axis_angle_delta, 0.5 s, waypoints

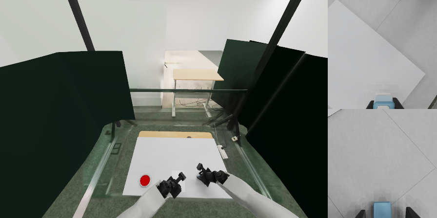R 506 -209 19, 38 44 -81, 76 -65 1, 32. L 428 -32 61, 32 -46 -83, -82 -57 0, 14. Base. Camera 155 60 951, 79 0 -62, 0 -100 -1

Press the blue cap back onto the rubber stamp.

right position: 0.2 0.2 -0.4; gripper: 3.1
left position: 0.1 0.0 1.3; rotation: -0.54 -0.84 0.10 0.1; gripper: 0.0
base: 0.0 0.0 0.0
